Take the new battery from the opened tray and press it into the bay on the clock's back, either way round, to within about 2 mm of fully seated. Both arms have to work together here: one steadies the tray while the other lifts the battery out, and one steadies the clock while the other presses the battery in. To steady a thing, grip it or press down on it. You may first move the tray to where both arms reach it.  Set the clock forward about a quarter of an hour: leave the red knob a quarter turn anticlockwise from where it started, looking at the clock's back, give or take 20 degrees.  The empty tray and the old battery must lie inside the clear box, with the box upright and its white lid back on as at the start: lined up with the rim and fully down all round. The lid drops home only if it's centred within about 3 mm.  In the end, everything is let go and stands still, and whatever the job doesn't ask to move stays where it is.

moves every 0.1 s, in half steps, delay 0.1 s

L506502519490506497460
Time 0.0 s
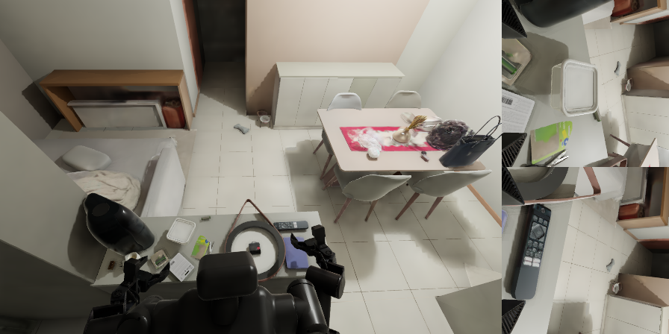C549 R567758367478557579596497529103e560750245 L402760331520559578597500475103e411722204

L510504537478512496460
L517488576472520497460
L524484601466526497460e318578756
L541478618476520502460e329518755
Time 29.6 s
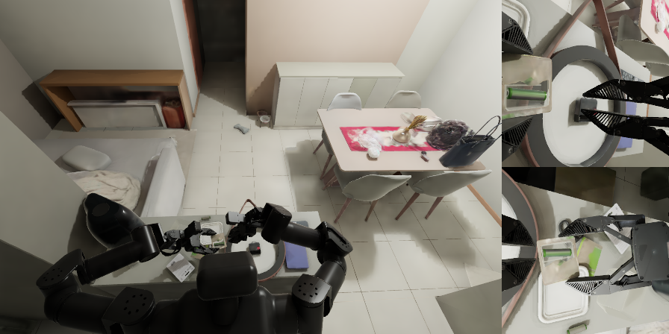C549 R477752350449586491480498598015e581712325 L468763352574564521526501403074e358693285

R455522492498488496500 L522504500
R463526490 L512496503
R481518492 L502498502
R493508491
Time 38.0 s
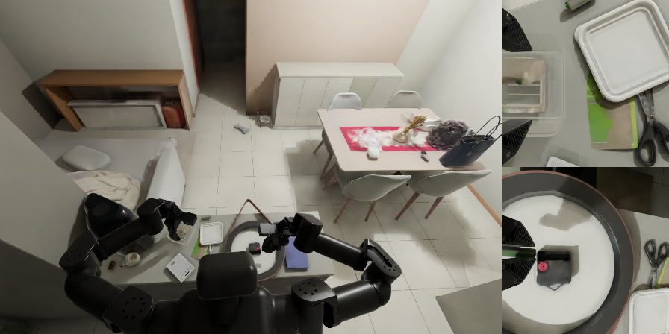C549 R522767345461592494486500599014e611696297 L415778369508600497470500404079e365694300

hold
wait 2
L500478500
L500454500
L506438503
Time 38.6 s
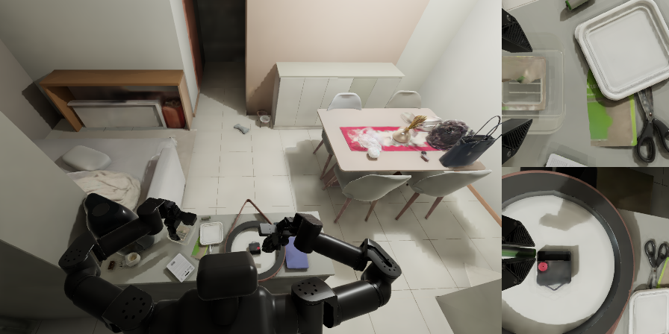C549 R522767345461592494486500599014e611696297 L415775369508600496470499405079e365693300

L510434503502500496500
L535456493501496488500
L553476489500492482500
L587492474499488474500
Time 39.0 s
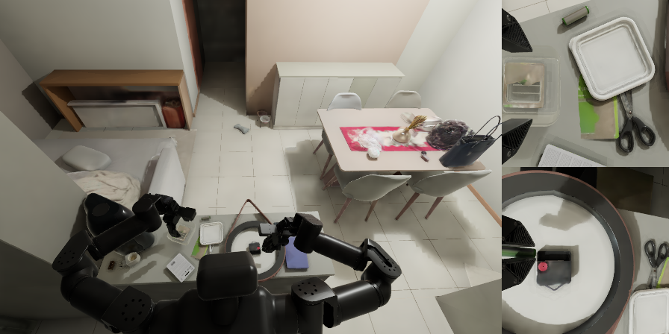C549 R522767345461592494486500599014e611696297 L420766368514599497473501404079e364691299

L612498467497486466500
L624500460496486461500e505540494
L624502460496484461500e507548493
L629506454494486461500
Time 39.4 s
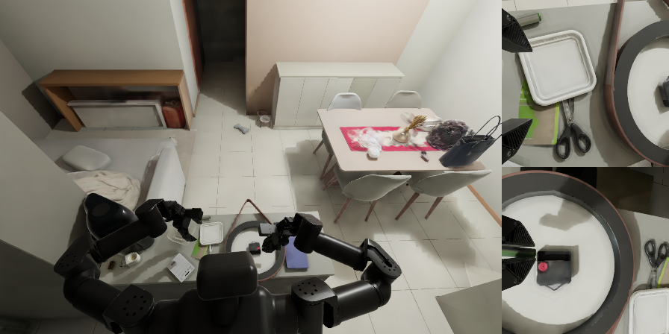C549 R522767345461592494486500599014e611696297 L442765363538593499485505401079e364695298

L627506452494486461500
L627502456496486461500
L625502454496486461500
L627502454494486461500
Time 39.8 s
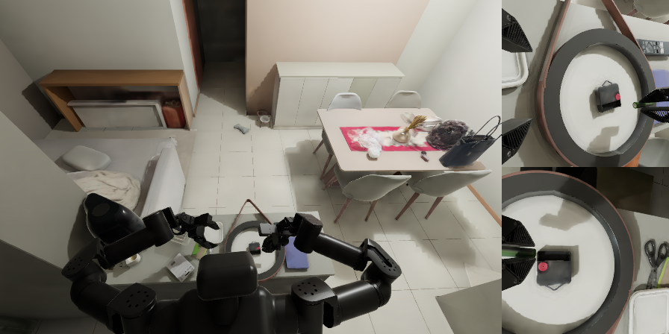C549 R522767345461592494486500599014e611696297 L471765355565576505500506400079e367706297

L627502452494486461500e530582481
L618510459493488465500e538588482
L612520461493490469500
L593538475494494481500
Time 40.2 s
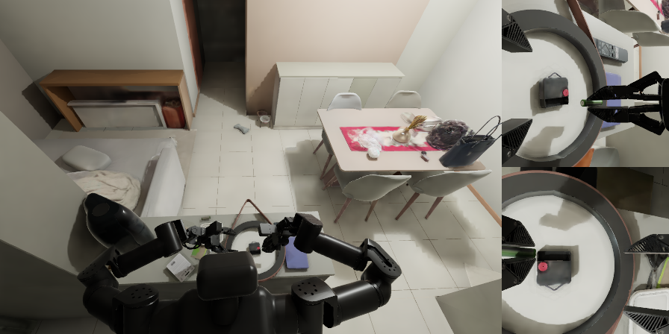C549 R522767345461592494486500599014e611696297 L494766349580559511512502401079e373719295

L580550486497498492500
L565552496
L555546497
L530540499
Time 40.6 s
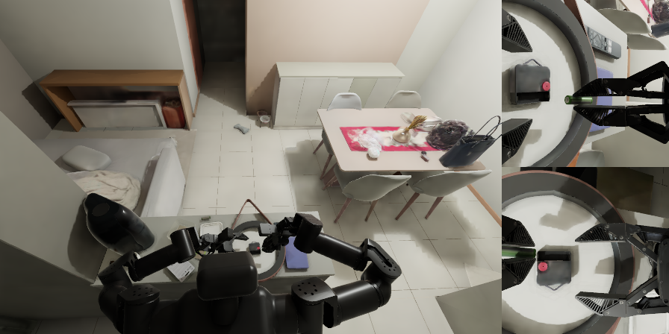C549 R522767345461592494486500599014e611696297 L507776349582556511513501401079e381729296

L515536495
L502522496e509516491
L503508494e507510493
hold
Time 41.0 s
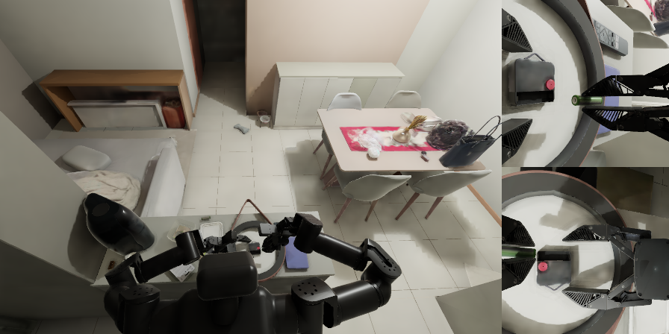C549 R522767345461592494486500599014e611696297 L509781348582556511513501401079e384732296

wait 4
L500502500
hold
L500506500
L500508500
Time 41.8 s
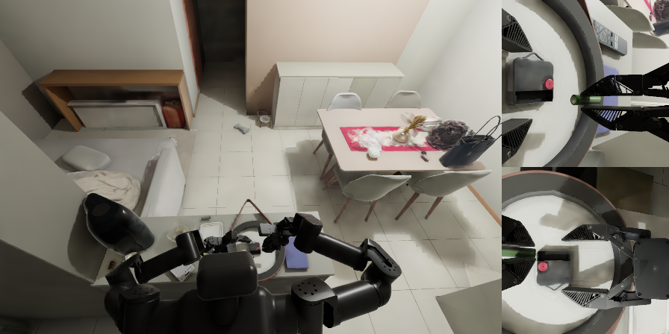C549 R522767345461592494486500599014e611696297 L509781348582556511513501401079e385732296

L500510500
L500510498
L498508498
L498510498
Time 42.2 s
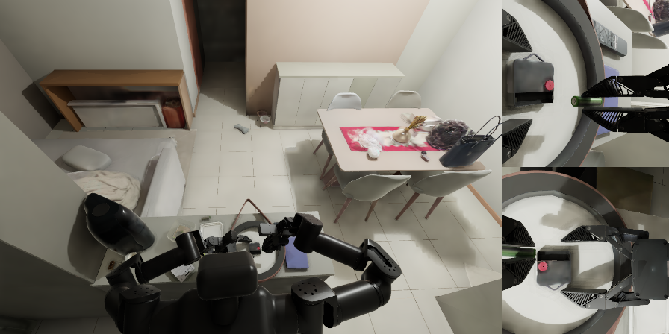C549 R522767345461592494486500599014e611696297 L509781348583555511513501401079e385733296

L498510498
L496510498
L496510498
L496510498
L496512498
L496512498
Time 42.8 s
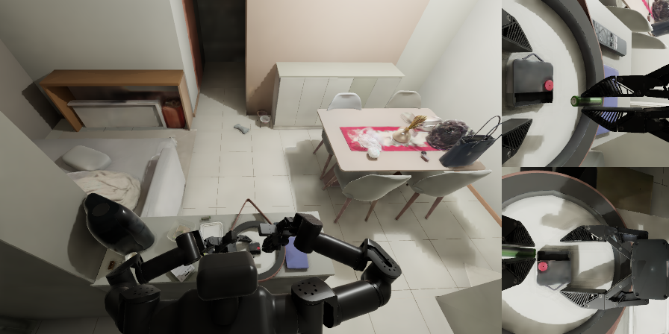C549 R522767345461592494486500599014e611696297 L509781349583555511512501401079e385733295

L496510498
L496510498
R478512498500494500490 L496510498
R458524498500490500490 L496510498
R444530493498488502490 L496510498
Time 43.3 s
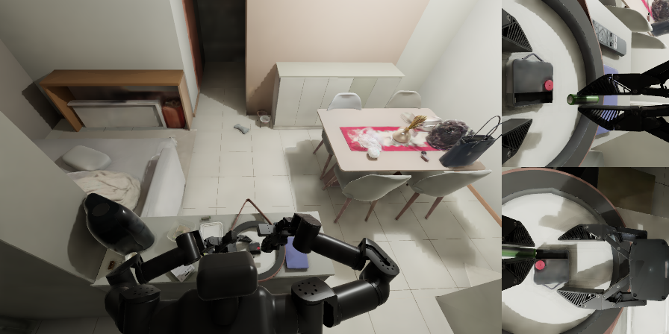C549 R520768345461592494483500599014e609698299 L509781349583555511512501401079e385733295

R446530495498488500490 L496508498
R460524496500492500490 L496508498
R474518495 L496508498
R486516501 L496508498
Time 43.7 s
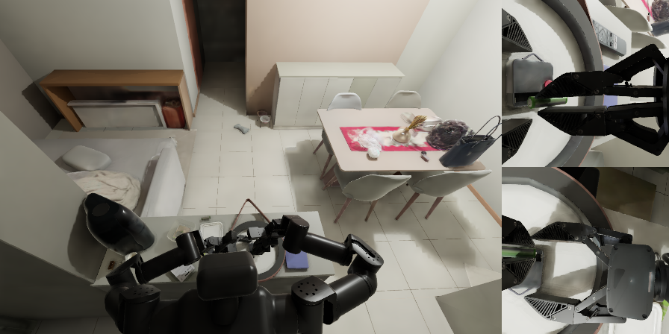C549 R510773344461592491477499597014e604704305 L509781349583555511512501401079e385733295

R488516497 L496508498
R492512499498500504490 L496506498
R494512499497500508490 L496506498
R498510500495502514490 L496506498
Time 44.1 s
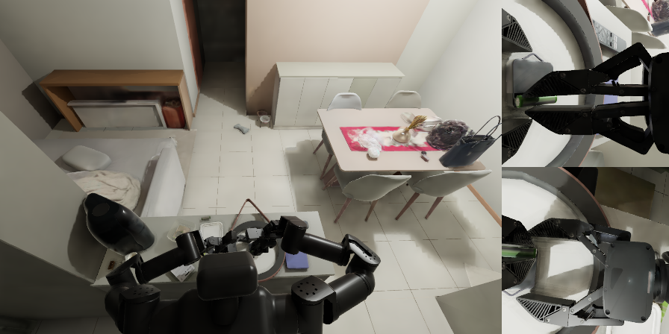C549 R508776344459591491477499597014e604706305 L509781348583555511512501401079e385733295

R498506498494500520490 L496506498
R500504498495500514490 L496506498
R502504498 L496506498
R500504498 L496506498
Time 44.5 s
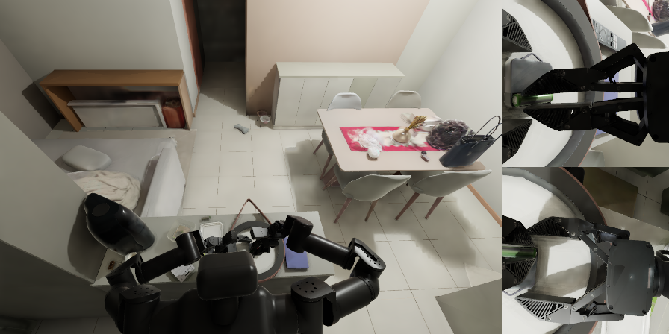C549 R508776344451586488477500597014e606705302 L509781348583555511512501401079e385733296

R500504498 L496506498
R500504498 L496506500
R500504498 L498504500
R500504498 L498504500
R500504498 L498504500
R500504498500500500514 L498504500
R500504498500500500505 L498504500
R500504498 L498504500
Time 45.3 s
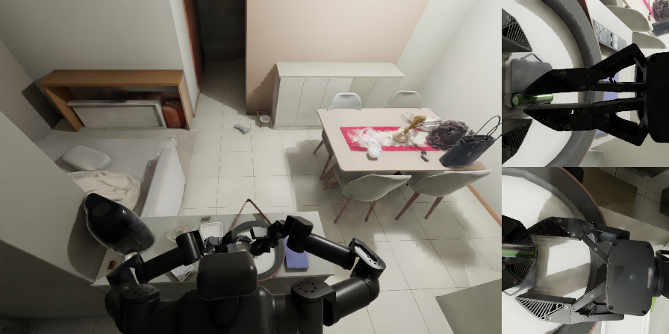C549 R508776344450586488476500597019e606705301 L509781348583555511512501401079e385733296

L498504500
L498504500
L498504500
R504494500501512492500 L498504500
R506484501502526482500 L498504500
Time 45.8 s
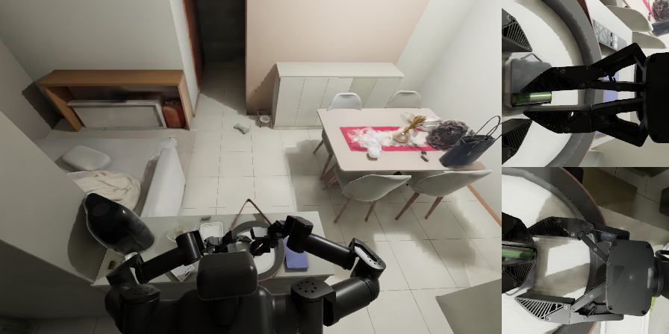C549 R508776344452587490480500598019e605705302 L509781348583555511512501401079e385733296

R504486500501516488500 L498504500
R492486501 L498504500
R498494504 L498504500
R500496504 L498504500
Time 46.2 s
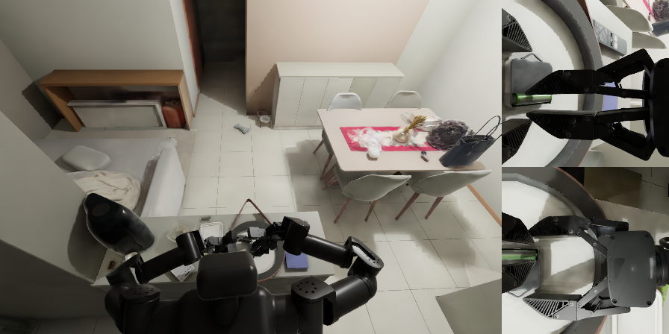C549 R509775344456590493487501599018e604706304 L509781348583555511512501401079e385733296

R500496504 L498504500
R500496504 L498502500
R500496504 L498502500
L498502500
hold
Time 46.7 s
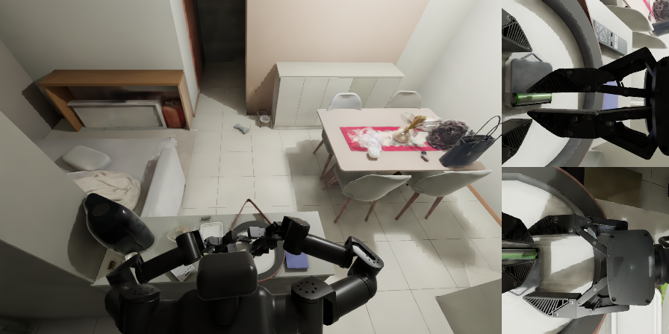C549 R509774344456590494487501599018e604706304 L509781348583555511512501401079e385733296

hold
L498502500
R500500500500500500482 L498502500
R500500500500500500482
R500500500500500500489 L498504500
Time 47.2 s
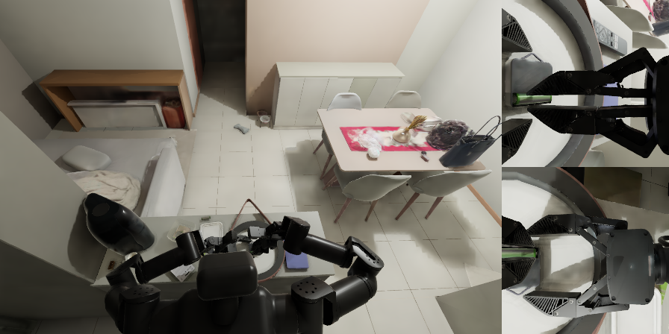C549 R509774344456590494487501599000e604706304 L509781348583555511512501401079e385733296

L498504500
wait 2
R500504500
R500508500
R500512500
R500514496
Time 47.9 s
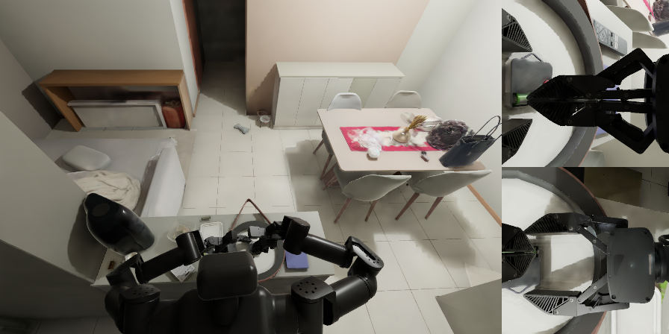C549 R509775345456590494487500599000e604706304 L509781348583555511512501401079e385733296

R500514496
R500514498
R500516498
R500500500
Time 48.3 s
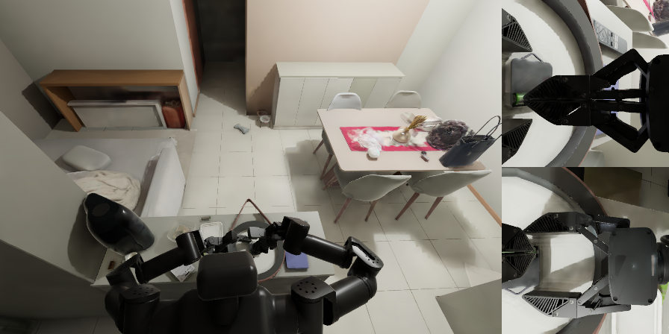C549 R508776345455589494487500599000e604706303 L509781348583555511512501401079e385733296

hold
hold
hold
L498502500
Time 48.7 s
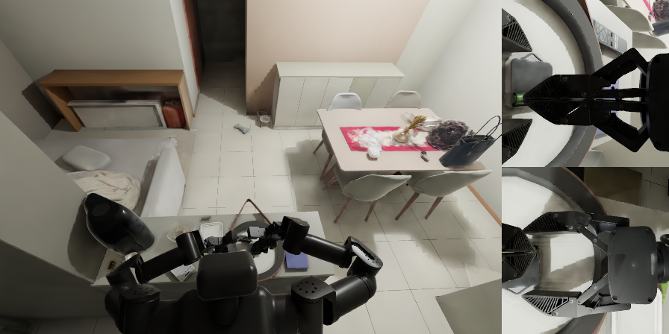C549 R508776345456590494487500599000e604706304 L509781348583555511512501401079e385733296

R504492500502496498516
R506484503503494494516 L498500500
R513488511506486480514
R518496520509476471506
R512500517509476473500
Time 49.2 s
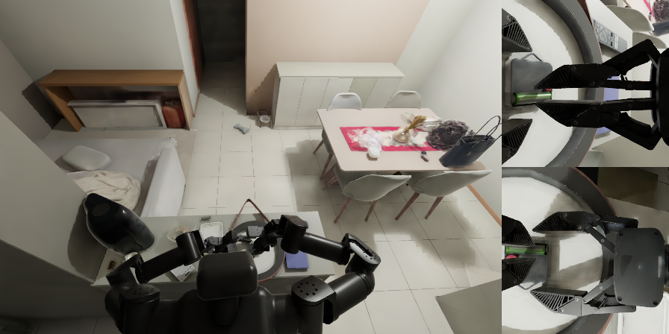C549 R512774346468595493477499597015e602704309 L509781348583555511512501401079e385732296

R516502518506480475500
R509500509503488486500
R502498504
R500500502
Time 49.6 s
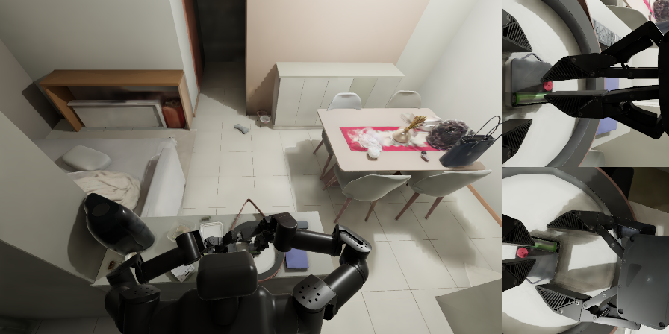C549 R514774349479598494469499595016e598702315 L509781348583555511512501401079e385732296

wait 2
R498506498
R496512498
R496514496
R498514498
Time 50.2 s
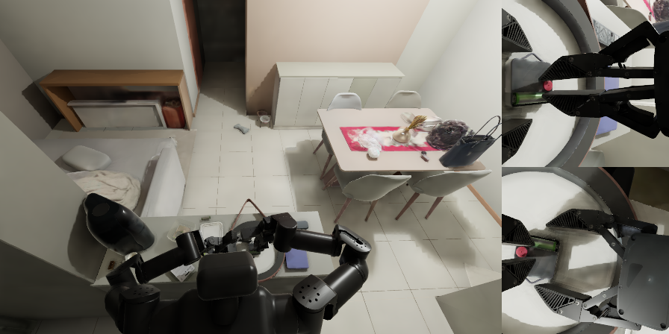C549 R513776349479598494469499595016e598702315 L509781348583555511512501401079e385732296

R498508498
R498504498
hold
hold
